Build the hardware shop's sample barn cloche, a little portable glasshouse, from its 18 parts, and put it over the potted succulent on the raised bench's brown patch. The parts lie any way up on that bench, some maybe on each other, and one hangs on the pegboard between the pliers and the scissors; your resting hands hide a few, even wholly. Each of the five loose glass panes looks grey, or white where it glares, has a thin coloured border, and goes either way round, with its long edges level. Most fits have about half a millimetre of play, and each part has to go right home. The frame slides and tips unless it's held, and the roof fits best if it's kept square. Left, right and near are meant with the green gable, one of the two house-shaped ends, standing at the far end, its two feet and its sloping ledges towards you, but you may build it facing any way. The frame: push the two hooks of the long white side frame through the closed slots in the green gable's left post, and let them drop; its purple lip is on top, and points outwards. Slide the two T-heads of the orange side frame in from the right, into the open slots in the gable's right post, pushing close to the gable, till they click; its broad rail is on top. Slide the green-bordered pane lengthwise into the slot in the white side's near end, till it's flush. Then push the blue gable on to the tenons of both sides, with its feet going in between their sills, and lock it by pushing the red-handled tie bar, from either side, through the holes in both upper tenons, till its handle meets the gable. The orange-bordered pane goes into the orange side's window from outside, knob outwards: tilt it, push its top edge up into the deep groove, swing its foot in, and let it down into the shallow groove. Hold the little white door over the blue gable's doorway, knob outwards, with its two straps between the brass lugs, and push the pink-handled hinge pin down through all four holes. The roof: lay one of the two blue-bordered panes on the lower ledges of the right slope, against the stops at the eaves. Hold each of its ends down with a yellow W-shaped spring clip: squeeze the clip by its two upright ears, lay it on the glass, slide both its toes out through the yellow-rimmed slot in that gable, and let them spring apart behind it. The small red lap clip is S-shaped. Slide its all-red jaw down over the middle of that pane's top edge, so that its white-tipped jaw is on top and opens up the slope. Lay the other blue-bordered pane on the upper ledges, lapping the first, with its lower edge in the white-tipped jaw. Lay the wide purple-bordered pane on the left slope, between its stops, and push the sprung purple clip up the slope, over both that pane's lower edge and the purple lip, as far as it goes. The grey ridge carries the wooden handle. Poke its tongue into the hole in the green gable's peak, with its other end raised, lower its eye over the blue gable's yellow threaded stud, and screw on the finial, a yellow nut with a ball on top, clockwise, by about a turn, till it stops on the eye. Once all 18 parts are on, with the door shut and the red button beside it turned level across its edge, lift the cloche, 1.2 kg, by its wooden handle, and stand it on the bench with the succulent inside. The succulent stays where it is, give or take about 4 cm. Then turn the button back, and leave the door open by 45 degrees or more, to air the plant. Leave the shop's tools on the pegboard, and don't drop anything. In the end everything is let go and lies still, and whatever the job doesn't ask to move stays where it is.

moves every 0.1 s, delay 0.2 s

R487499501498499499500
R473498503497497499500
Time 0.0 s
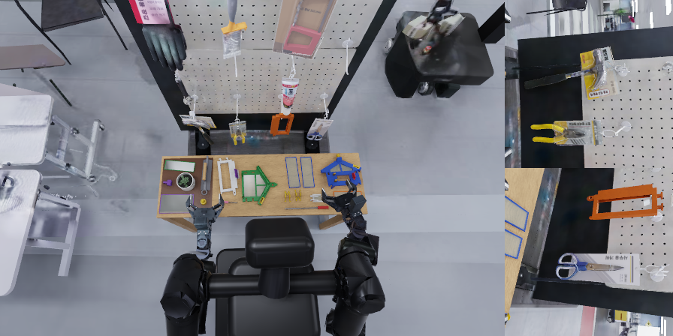C572 R584782329468525591594500533107e576755198 L453771317496509600600505503107e450744179

R463497504497495499460e517496495
R463500504497496498460e524495496
R467501501497495498460
R467505502497496499460
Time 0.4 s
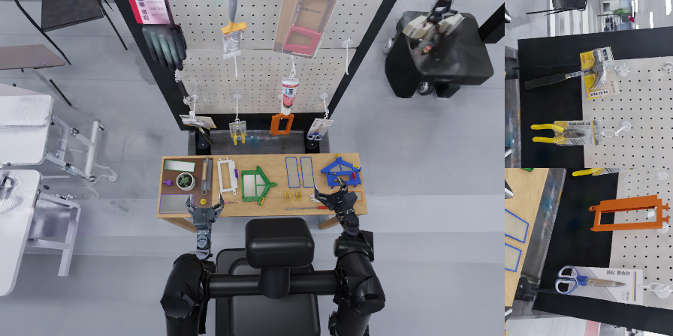C572 R571782331465531588593499538071e580755197 L453771317496509600600505503107e450744179

R466508503497496499460e517500506
R462509504496495499467e524501509
R475506502497496499483
R475506503499497500493
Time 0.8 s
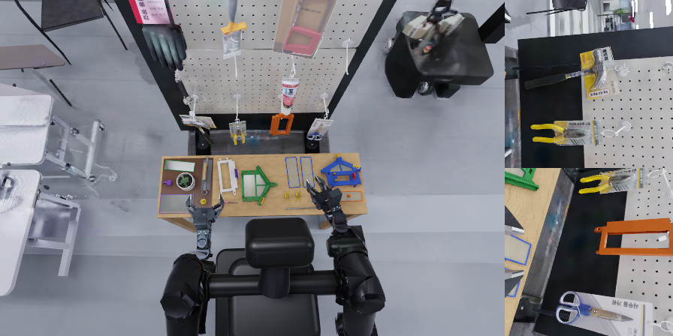C572 R560786331462536585591499541026e584755199 L453771317496509600600505503107e450744179

R471513503497497499500e516503513
R465516503496496499500e519504517
R477509502498496498500
R477511502498497499500
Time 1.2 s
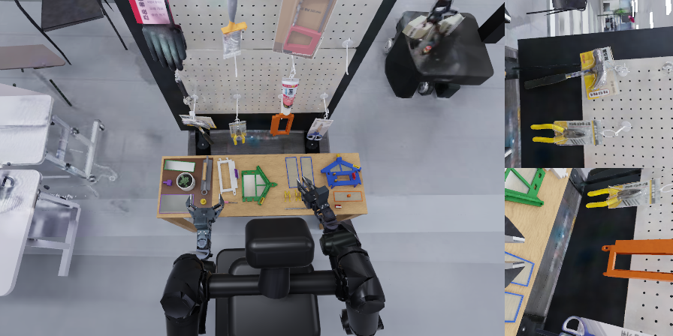C572 R548790332459540582589499546019e589756204 L453771317496509600600505503107e450744179

R473517503497497499500
R467520503496496499500e506507519
R479512502498497499500e512503516
R481514501499497499500
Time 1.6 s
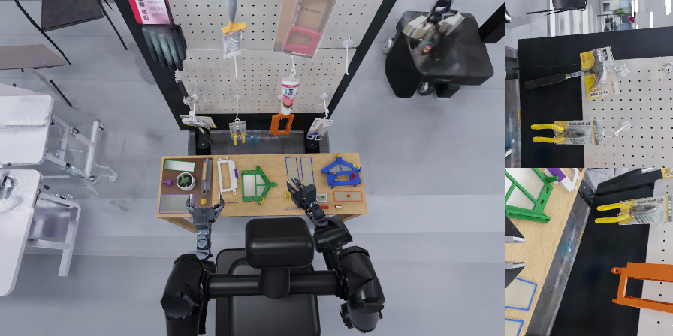C572 R538796332457544579588500548019e589758208 L453771317496509600600505503107e450744179

R476522502498497499500
R471525502497497499500
R482514502e503504515
R484513502498498500500e506503515
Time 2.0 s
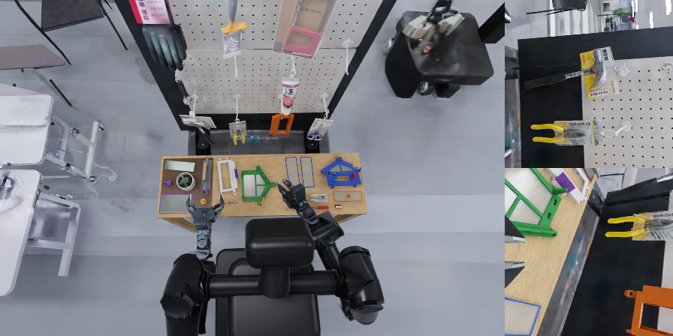C572 R530804333455547576586499552019e590760214 L453771317496509600600505503107e450744179

R484516503498497499500
R483515502
R487512504499499499500
R490510505e502502514
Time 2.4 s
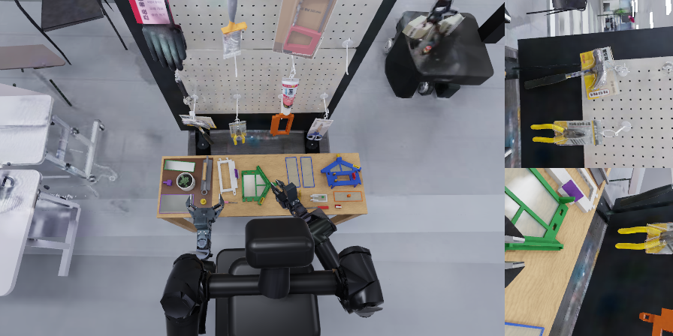C572 R524810333453549574584500554019e590762220 L453771317496509600600505503107e450744179

R492506505e506501514
R494505504
R495505505
R496504506
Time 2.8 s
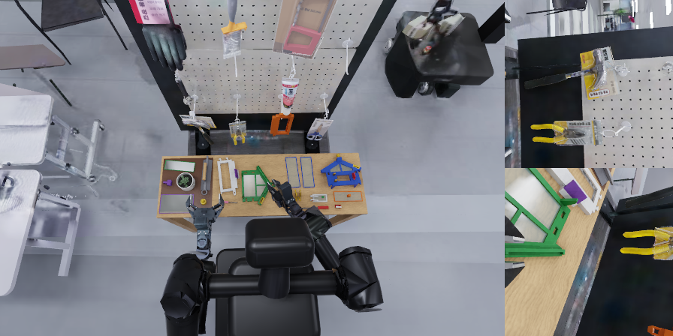C572 R520813335453550573584499554019e589763224 L453771317496509600600505503107e450744179

R495503505
R495503505e505500512
R496503505e507500512
R498502503
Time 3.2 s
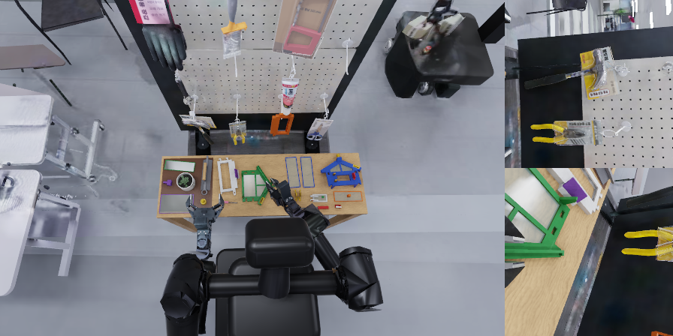C572 R519814337453550573584500554019e588763226 L453771317496509600600505503107e450744179

R498501500
hold
hold
hold
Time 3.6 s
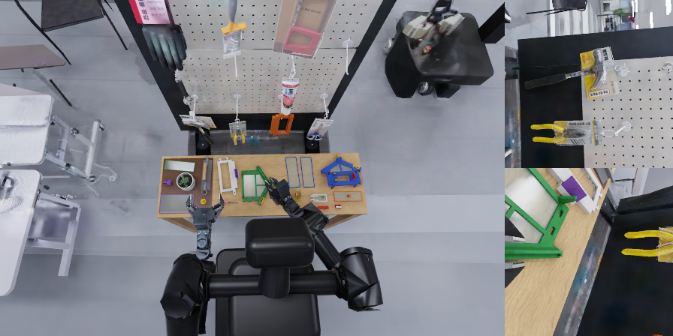C572 R518815338453550573584499554019e589763229 L453771317496509600600505503107e450744179

R496503505
R494505509499499500500
R495503508
R496502506
R495504505e503500511
R496503505e505499512
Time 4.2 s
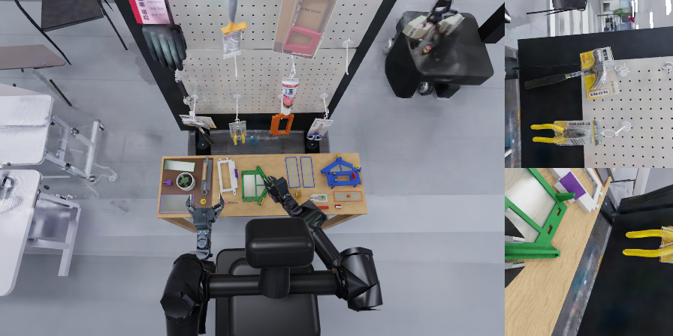C572 R517817341453551572584500555019e588764232 L453771317496509600600505503107e450744179

R498503505
R496503505
R496503506
R497502504
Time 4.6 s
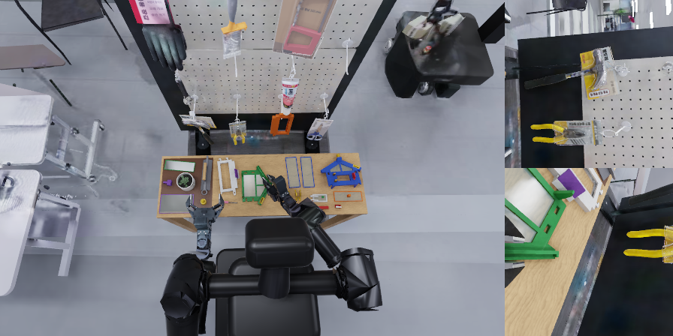C572 R515818343453551572584500555019e588764235 L453771317496509600600505503107e450744179

hold
R499500500500500500481
R499499500500500500481
R499499500500500500491e504499503
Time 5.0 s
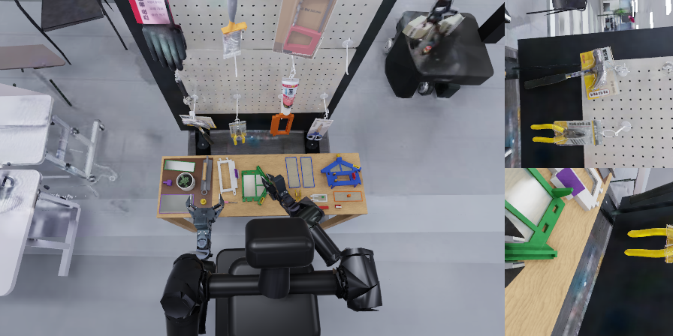C572 R515819344453551572584500555007e588764237 L453771317496509600600505503107e450744179

Re504499503
hold
hold
hold
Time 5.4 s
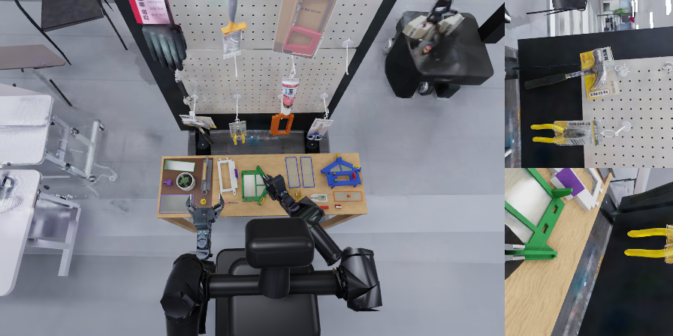C572 R515819344453551572584500554005e588764237 L453771317496509600600505503107e450744179

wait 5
R500486500
R500472500
R500455503504498498496
R500446505506495495496
R498448506508493494496
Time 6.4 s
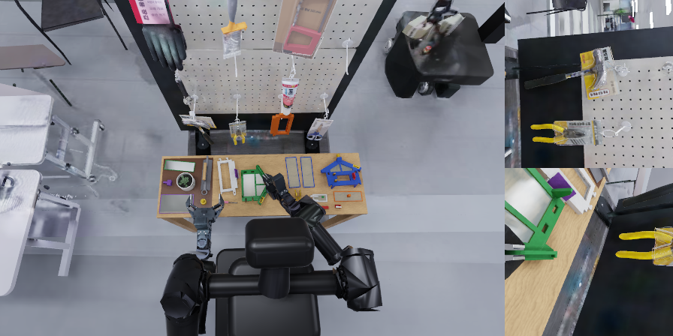C572 R514809343453551572583498556005e591763238 L453771317496509600600505503107e450744179

R496453507509493493496
R495467505510491491496
R495473507512489491496
R496485506511489489496
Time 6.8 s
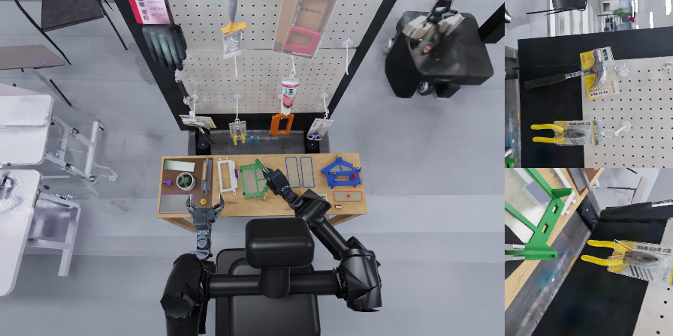C572 R513791345450547572575482564005e597760243 L453771317496509600600505503107e450744179

R495489506511490489496
R495492506511489489496
R496496506511489489496
R497497507511490489496
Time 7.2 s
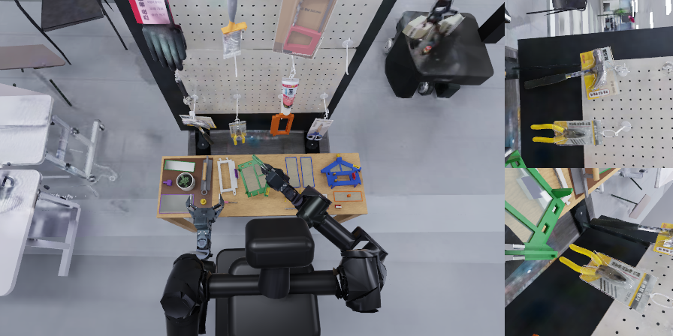C572 R511786347445543571560461570005e603757251 L453771317496509600600505503107e450744179

R496498506511490489496
R496498506511489489496
R496499506510489489496
R497499507511490489496
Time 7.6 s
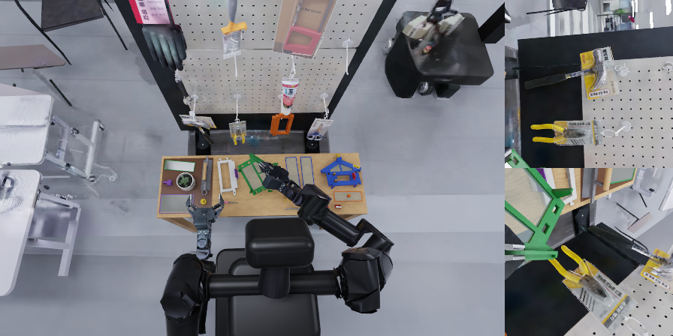C572 R509785350440540569541441570005e607752257 L453771317496509600600505503107e450744179

R496498507511490489496
R497500506511489489496
R497499507511489489496
R498501507511490488496
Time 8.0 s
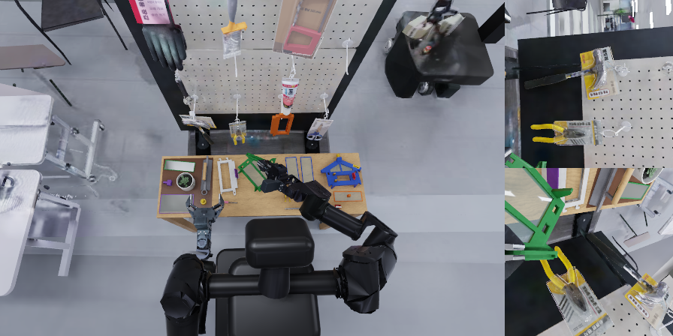C572 R507784352435538566521425563005e610748263 L453771317496509600600505503107e450744179

R497500507511490489496
R497501507511490489496
R497502507511490489496
R497502507511490489496
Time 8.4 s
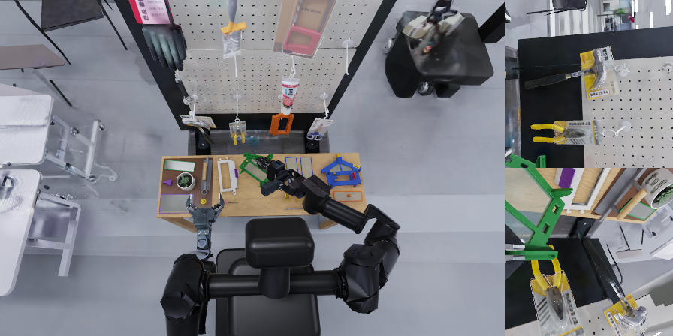C572 R505785354430538561496413550005e611744270 L453771317496509600600505503107e450744179

R498502508511490489496
R498502508511490489496
R497502508511490489496
R497502507511490489496
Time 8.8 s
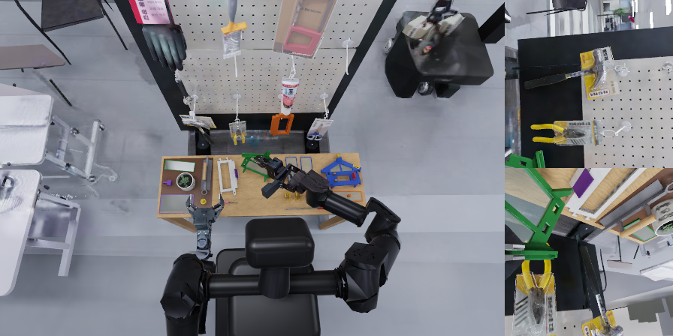C572 R504786356427539557478409535005e610741274 L453771317496509600600505503107e450744179

R496501507511490489496
R497502508511490489496
R496503508511490490496
R497504507508492492496e494498508
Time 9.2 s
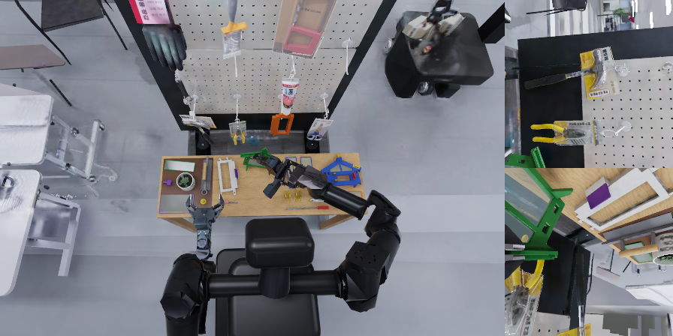C572 R502787358425542552460410515005e609738279 L453771317496509600600505503107e450744179

R498504505506494494496
R500504505505497497496
R500505504504498497496
R499507502502498498496
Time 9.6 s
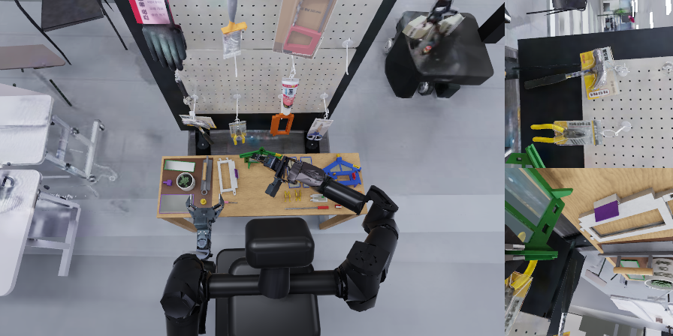C572 R501789360424543549451413502005e607737282 L453771317496509600600505503107e450744179

R499506502
R500506502
R499507501
R499507500
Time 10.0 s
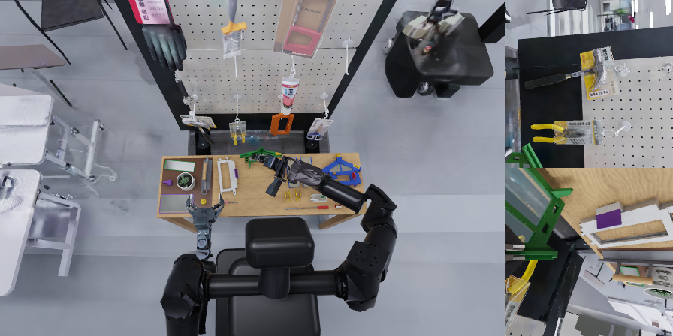C572 R501792360424544548450413499005e606737283 L453771317496509600600505503107e450744179

R499505500
R500502501
hold
hold
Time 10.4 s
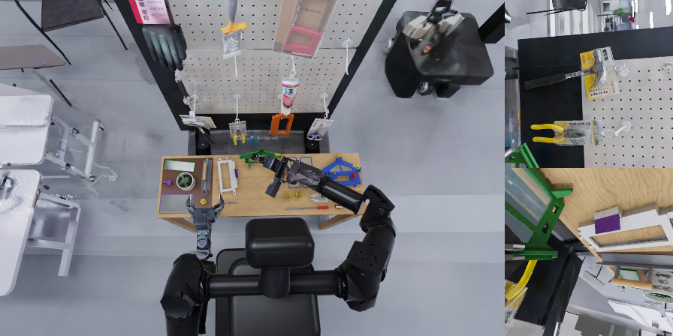C572 R501794360424544548450413500005e605738283 L453771317496509600600505503107e450744179

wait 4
R500502500
R500504501
R500505501
R500506500
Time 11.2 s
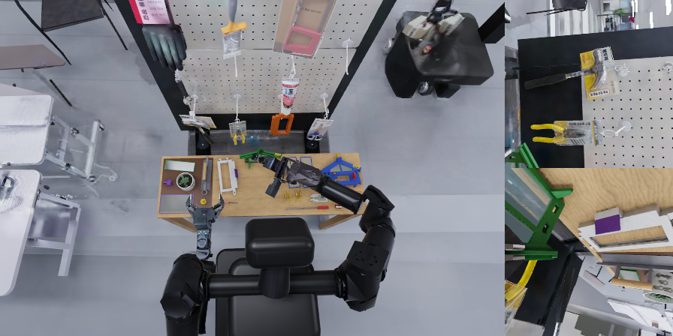C572 R501795361424543548450413499005e604738283 L453771317496509600600505503107e450744179

R500504499
R500502499
R500502499
R500502499
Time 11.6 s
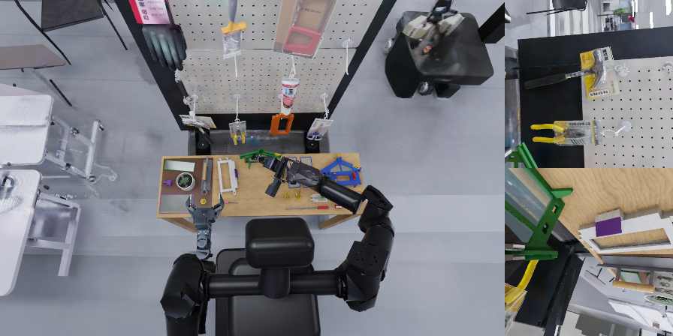C572 R501796361424543549450413499005e604738283 L453771317496509600600505503107e450744179

R500502498
R500502498
R501502499
R501502499
R500502499
R500502499
R501502499
R501502498
R500502498
R500501499
R500500500
R500500500500500500523
R500500500500500500523
R501501500500500500517
R501501500
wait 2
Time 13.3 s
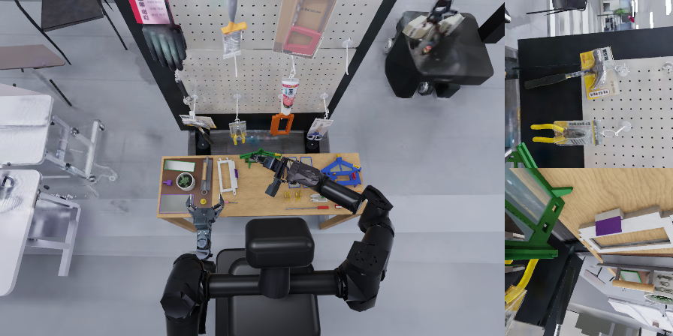C572 R501795361424543549450413499026e604738283 L453771317496509600600505503107e449744179

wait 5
L502500501500504504500
L504500503499508507500
L504500504499511510460e455497510
L505499505500512512460e447495513
L507500505500513512460
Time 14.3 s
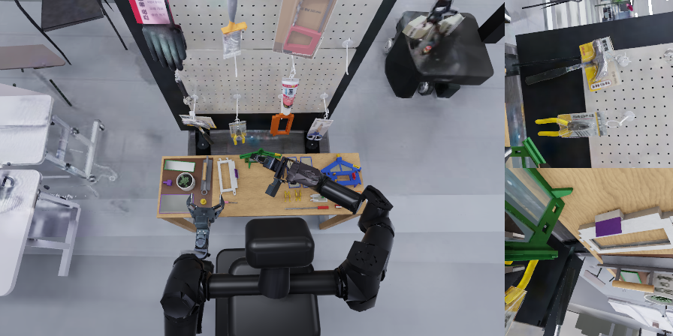C572 R501796361424543549450413499026e604738283 L454772317505510599599514493100e443743180

L507499505499514512465
L505499505499513513479
L505498505500513513489
L506500505500513512500
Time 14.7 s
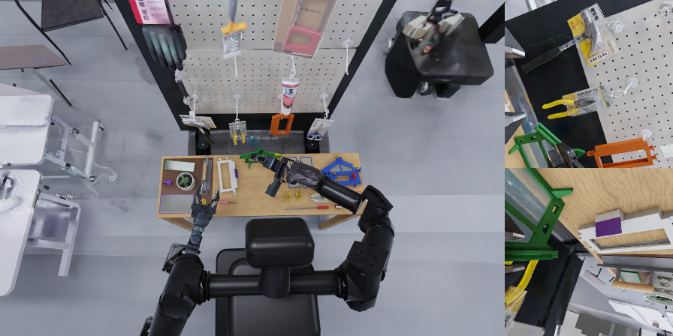C572 R501796361424543549450413499026e604738283 L457772319523515596591531474047e426741185

L505501505500513512500
L505502505499513512500
L504503505499513513500
L505502505500513513500
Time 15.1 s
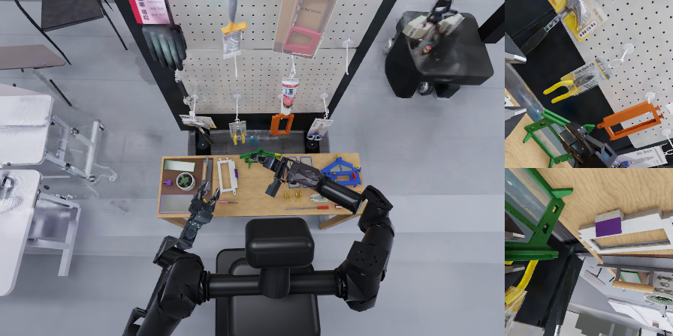C572 R501796361424543549450413499026e604738283 L460773321538522590578545456045e416739191

L505503505500513512500
L504504506499513512500
L504505506499513513500
L505505505500513513500
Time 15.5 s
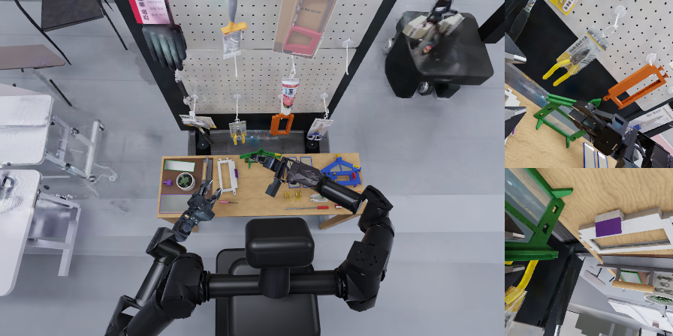C572 R501796361424543549450413499026e604738283 L462775322550532580558556441045e407737199

L505506504500513512500
L505507505499513512500
L505507505499513512500
L505506505500512511500
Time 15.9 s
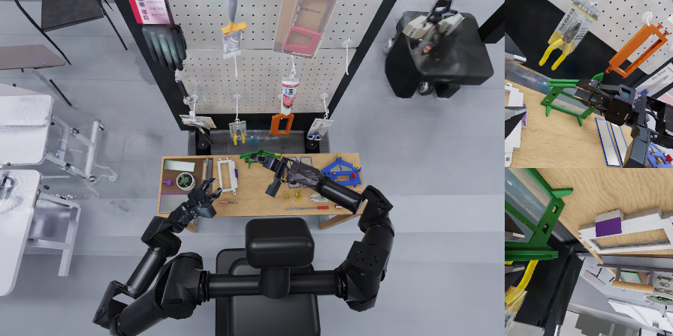C572 R501796361424543549450413499026e604738283 L465778324558544569534564431045e399734209

L504506504500511510500
L503505503500509508500
L503504503500508508500
L504505503499509508500
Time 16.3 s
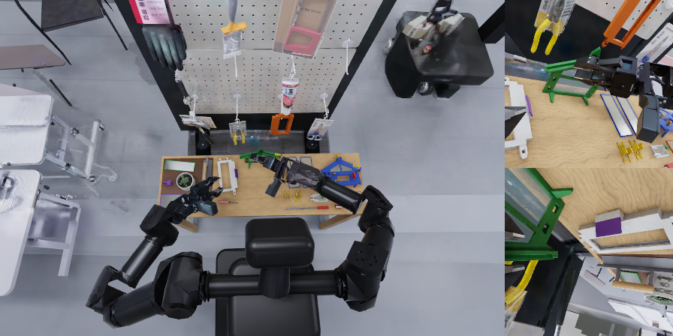C572 R501796361424543549450413499026e604738283 L466780326561553559513566426045e395732218

L503505504499509508500
L501503503500505505500
hold
hold
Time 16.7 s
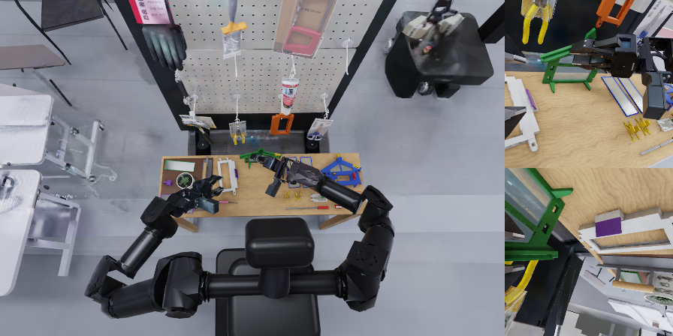C572 R501796361424543549450413499026e604738283 L468782327562560551498566425045e393731224

hold
L502504502500505505500
L504507503499511510500
L505507505500513512500
L505507506500513512500
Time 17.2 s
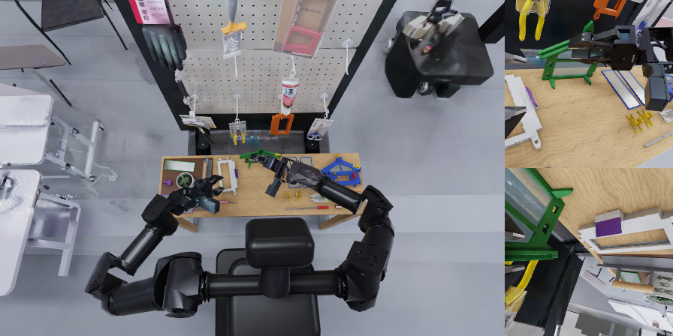C572 R501796361424543549450413499026e604738283 L469784327560567544484564425045e393731229

L505508505499512511500
L505507506500512510500
L506508506500513511500
L506509506499513512500
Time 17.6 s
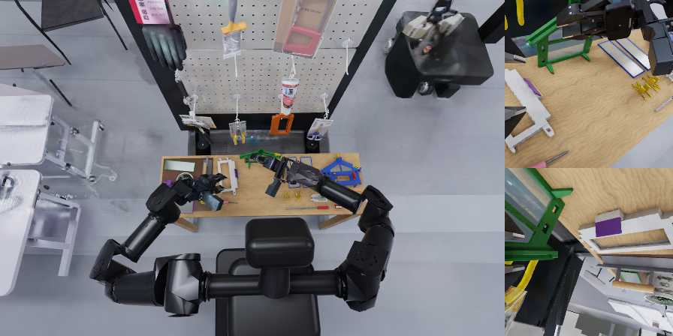C572 R501796361424543548450413499026e604738283 L470788328555578531458557429045e395734239

L507509506499512511500
L506510506500512511500
L506511506500513512500
L506511506499513512500
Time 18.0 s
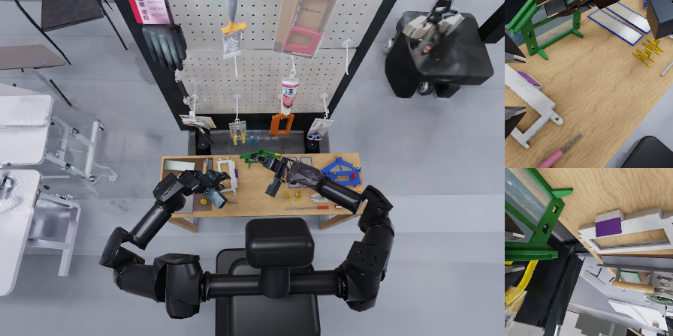C572 R501796361424543548450413499026e604738283 L472792330546586521439548437045e399736248

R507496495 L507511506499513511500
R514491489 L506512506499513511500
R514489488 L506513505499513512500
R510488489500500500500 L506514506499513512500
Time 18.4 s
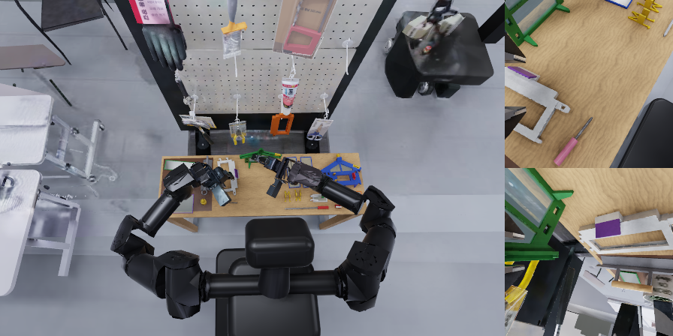C572 R504794359424544548450414499026e607737282 L474798332533594511420534450045e405739259

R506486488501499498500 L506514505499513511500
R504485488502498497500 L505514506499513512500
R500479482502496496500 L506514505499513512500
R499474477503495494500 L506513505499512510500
